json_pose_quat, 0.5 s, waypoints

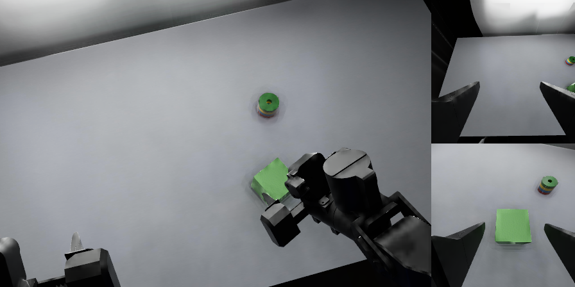R 396 -107 90, 64 30 -71, 41 -91 -1, 86. L 346 247 281, 75 -1 -66, -2 -100 -1, 86. Camera 242 61 744, 36 -10 -93, -25 -97 0
{"right": {"position": [0.396, -0.107, 0.090], "rotation": [0.085, -0.904, -0.193, -0.371], "gripper": 0.086}, "left": {"position": [0.346, 0.247, 0.281], "rotation": [0.001, -0.910, 0.013, -0.414], "gripper": 0.086}}

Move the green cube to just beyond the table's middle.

{"right": {"position": [0.414, -0.097, 0.046], "rotation": [0.084, -0.902, -0.192, -0.377]}}
